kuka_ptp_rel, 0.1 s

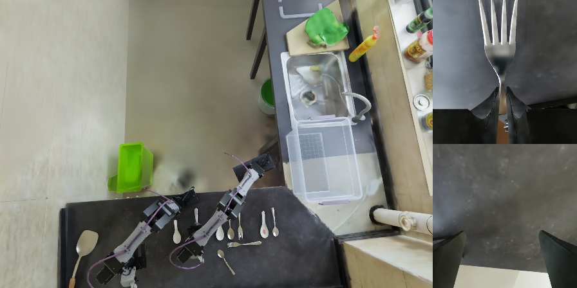R joints -67 88 76 -69 -14 -54, 125 -480 133, 28 -3 -96, -19 -98 -2, 86. L joints -66 137 119 -72 4 -47, 147 -183 28, -6 -1 -100, -33 -94 3, 7. Camera -5 -1 1348, -16 7 -99, 41 91 0

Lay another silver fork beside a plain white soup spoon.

R: GRIP(86.8)
L: PTP_REL {A1 -0.02, A2 0.11, A3 -0.19, A4 0.23, A5 0.00, A6 0.03}
L: GRIP(0.0)
